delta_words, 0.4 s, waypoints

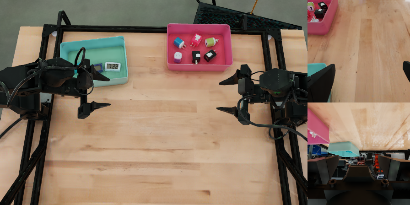R 220 739 249, -80 58 13, -15 1 -99, 79. L -152 737 263, 82 58 6, 8 0 -100, 79. Camera 899, 0 96 29, 100 0 0

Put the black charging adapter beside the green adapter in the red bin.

done
